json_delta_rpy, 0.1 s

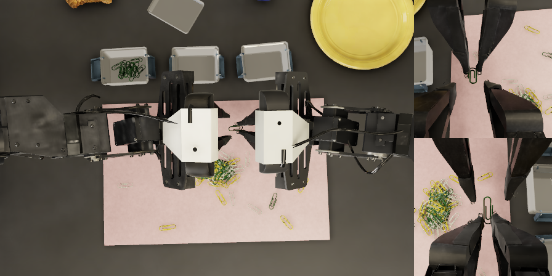R 65 -45 146, 10 70 -71, 99 0 14, 7. L 65 -16 154, 10 -72 -68, -99 0 -14, 25. Camera 3 -3 862, 7 2 -100, 0 -100 -2

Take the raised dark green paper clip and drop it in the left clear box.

{"right": {"grip": 0.05}, "left": {"rotation": {"roll": 0.1, "pitch": 0.1, "yaw": 0.1}, "grip": 0.41}}
